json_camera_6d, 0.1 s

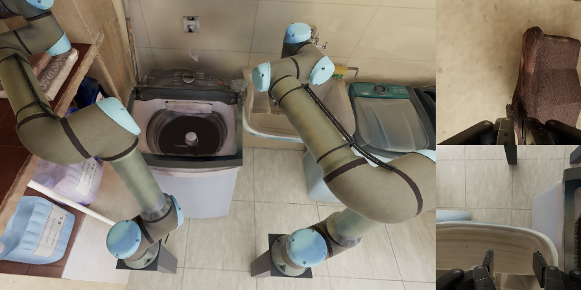R 264 -172 971, 7 53 85, -100 0 8, 51. L -796 -402 727, -97 6 23, 22 53 82, 9. Camera 1059, 2 -52 -85
{"right": {"position": [0.264, -0.172, 0.971], "rotation": [-0.046, 0.849, -0.527, -0.996, -0.001, 0.084], "gripper": 0.051}, "left": {"position": [-0.796, -0.402, 0.727], "rotation": [0.074, -0.847, 0.526, 0.224, 0.528, 0.819], "gripper": 0.009}}

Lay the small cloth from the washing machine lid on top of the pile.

{"right": {"position": [0.264, -0.172, 0.971], "rotation": [-0.046, 0.849, -0.526, -0.996, -0.001, 0.085], "gripper": 0.050}, "left": {"position": [-0.787, -0.402, 0.731], "rotation": [0.080, -0.846, 0.527, 0.254, 0.529, 0.810], "gripper": 0.000}}
